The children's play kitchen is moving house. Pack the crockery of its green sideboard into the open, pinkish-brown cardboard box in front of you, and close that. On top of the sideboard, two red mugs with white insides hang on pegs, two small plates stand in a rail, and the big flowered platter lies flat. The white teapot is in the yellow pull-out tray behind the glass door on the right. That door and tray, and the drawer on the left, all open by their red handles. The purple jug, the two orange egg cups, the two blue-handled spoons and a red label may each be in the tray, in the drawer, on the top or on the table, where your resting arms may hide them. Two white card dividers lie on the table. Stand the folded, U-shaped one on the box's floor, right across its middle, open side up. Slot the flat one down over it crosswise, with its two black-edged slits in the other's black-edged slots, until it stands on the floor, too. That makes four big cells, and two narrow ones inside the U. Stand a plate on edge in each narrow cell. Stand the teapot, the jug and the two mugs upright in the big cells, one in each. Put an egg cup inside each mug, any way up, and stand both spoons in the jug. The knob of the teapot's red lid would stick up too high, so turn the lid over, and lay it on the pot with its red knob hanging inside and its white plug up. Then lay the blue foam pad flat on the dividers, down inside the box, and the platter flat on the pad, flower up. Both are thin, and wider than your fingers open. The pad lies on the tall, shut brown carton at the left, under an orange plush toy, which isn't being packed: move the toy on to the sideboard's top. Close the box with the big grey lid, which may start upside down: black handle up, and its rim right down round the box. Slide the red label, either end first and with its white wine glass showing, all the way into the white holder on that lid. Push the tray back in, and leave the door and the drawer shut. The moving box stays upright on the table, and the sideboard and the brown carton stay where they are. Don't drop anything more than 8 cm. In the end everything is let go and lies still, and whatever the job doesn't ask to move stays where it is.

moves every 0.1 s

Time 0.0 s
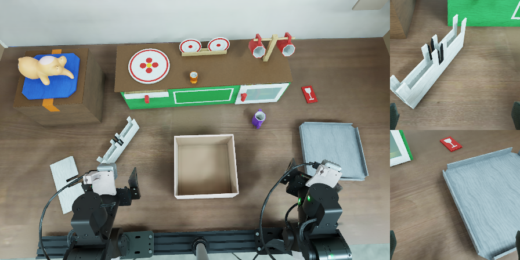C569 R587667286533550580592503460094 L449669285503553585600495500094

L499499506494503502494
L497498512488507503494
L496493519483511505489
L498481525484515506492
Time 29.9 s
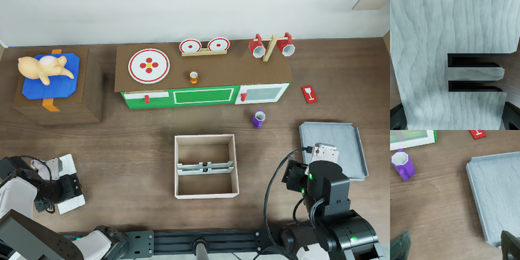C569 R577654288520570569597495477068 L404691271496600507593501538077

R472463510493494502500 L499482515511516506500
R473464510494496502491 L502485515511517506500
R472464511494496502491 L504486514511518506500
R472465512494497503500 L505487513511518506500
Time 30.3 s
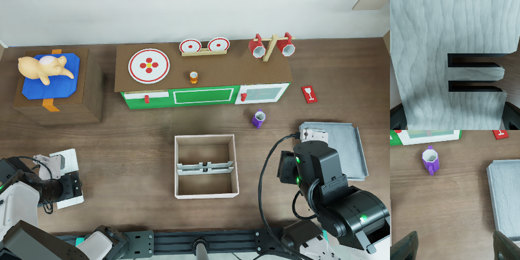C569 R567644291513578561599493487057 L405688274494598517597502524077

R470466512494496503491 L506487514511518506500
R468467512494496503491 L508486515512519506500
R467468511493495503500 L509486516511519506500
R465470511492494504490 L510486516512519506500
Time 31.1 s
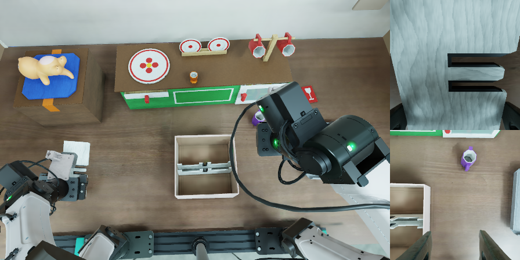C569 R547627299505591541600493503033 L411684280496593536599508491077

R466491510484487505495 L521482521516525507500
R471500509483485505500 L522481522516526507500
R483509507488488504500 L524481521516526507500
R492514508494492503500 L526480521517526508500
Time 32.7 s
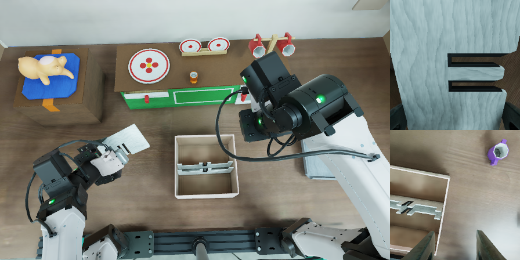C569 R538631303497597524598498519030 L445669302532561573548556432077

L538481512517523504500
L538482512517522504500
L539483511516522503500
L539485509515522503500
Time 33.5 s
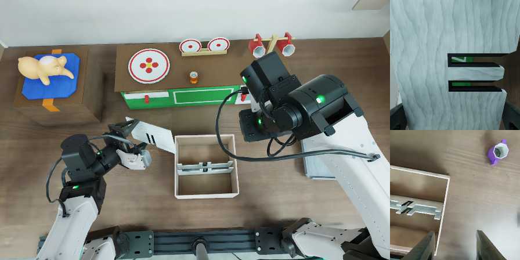C569 R538631303497597524598498519030 L466660312558539572514582444077

L538487506516521502500
L538486506516521502500
L538484506517521502500
L537481508518520502500
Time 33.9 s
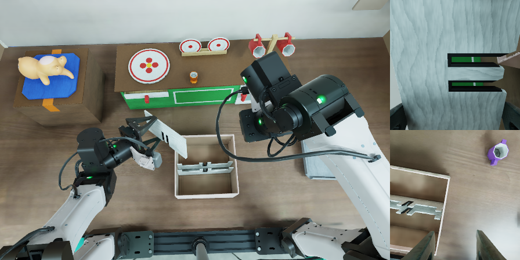C569 R539630303497597525598498519030 L479659314573529562500591458077

L536476511520520502500
L536475512521520502500
L535476511522520501500
L535477510522520500500
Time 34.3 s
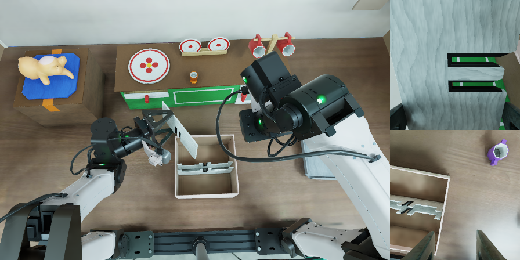C569 R539630303497597525598499519030 L490655318584519552492597478077

L535478509521520500500
L536479508521520500500
L538478508522520499500
L540478508522519499500
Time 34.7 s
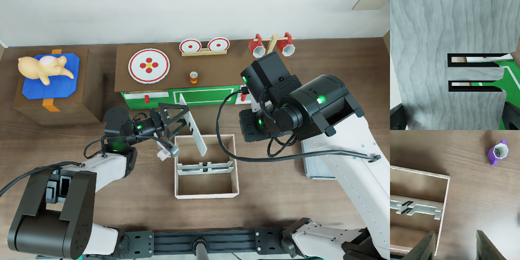C569 R539630303497597525598499519030 L501651321593509537490599501077

L542479509519517499500
L543478509518514499500
L541478510516512498500
L542479509513508498500
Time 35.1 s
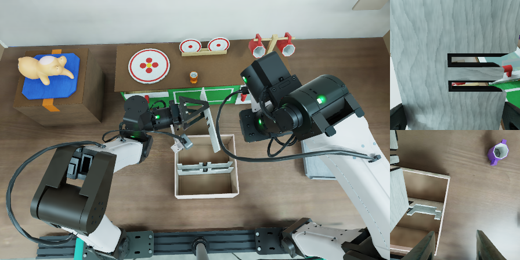C569 R539630303497597525598499519030 L515647324597503523492598518077

L541481509509505499500
L539481509507502499500
L532483512506500499500
L520487511504498499500
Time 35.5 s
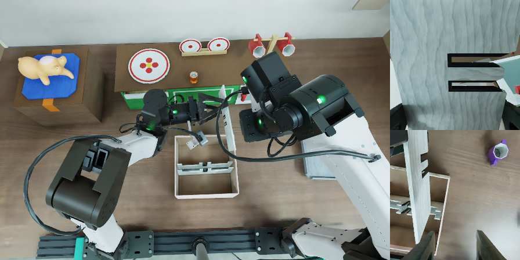C569 R539630303497597525598499519030 L526645324599502516494597524077

L517491507503497499500
L516492504502497499500
L518492502502498499500
L516491503502498499500
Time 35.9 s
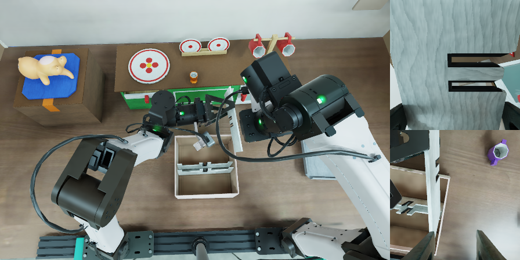C569 R539630303497597525598499519030 L531645323599502516494597523077

L514490504503497498500
L513490504503497498500
L513490504503498498500
L512490504502498499500
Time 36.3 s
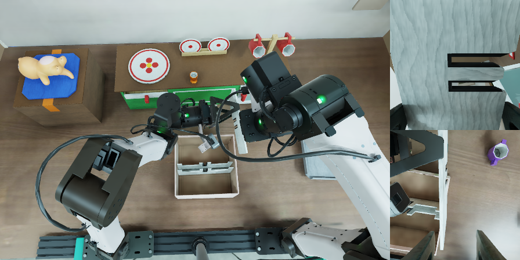C569 R539630303497597525598499519030 L533646322599503517493597523077

L511489504503498498500
L509488505503498498500
L507488506503498498500
L505487506503498498500
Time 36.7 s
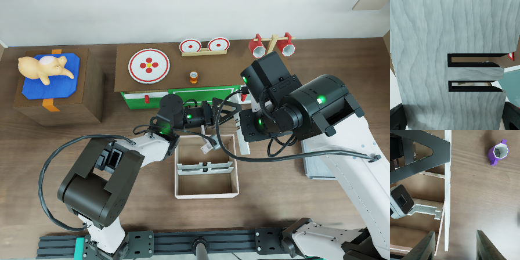C569 R539630303497597525598499519030 L535647322598503517493597523077

L505487506503498498500
L505487505503499498500
L505487505503499498500
L504489504
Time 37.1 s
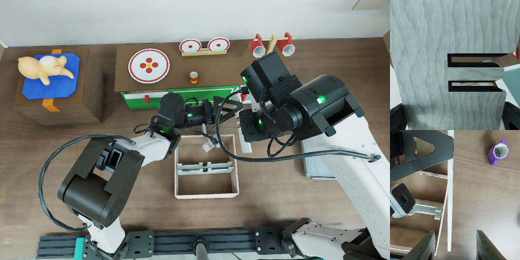C569 R539630303497597525598499519030 L536645322598502518494597524077

L503493503
L501496501
L500497501
hold
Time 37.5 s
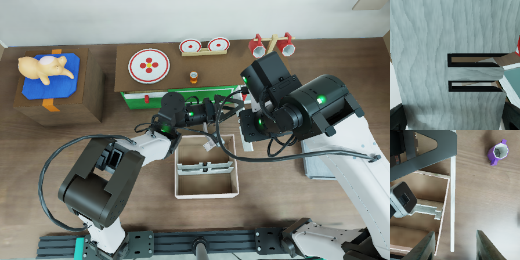C569 R539630303497597525598499519030 L536644323598501519494597526077

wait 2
R499511502
R498520505
R499525504
R500517502
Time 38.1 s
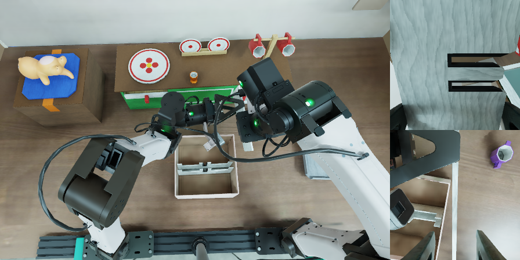C569 R538636305497597525598499518030 L536644323598501519494597525077

R500513501
R499511502
R500512502499500500500
R500510502
